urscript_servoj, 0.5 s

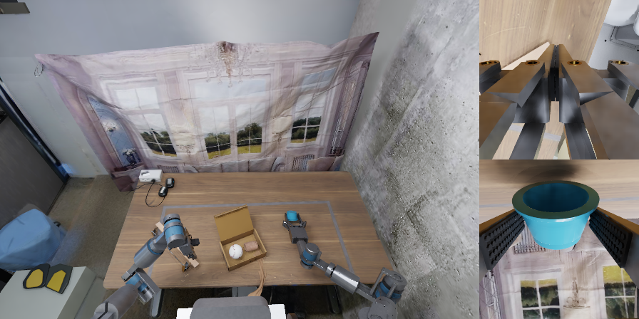R joints 145 -50 -164 -92 -3 52 -97, 659 -364 50, 92 -5 -39, 6 100 2, 66. L joints -128 -92 138 -114 -39 130 2, 391 170 169, 2 -10 -99, -96 -26 0, 0. Camera -67 -7 1304, 69 -4 -72, -5 -100 1
servoj([2.5235, -0.8662, -2.8693, -1.5982, -0.0608, 0.9153, -1.6990]) # right
rq_move(74) # right
servoj([-2.2264, -1.6120, 2.4080, -1.9937, -0.6838, 2.2744, 0.0333]) # left
rq_move(255) # left

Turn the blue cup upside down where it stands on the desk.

servoj([2.4137, -0.8896, -2.7834, -1.5626, -0.1424, 0.8722, -1.7308]) # right
rq_move(185) # right
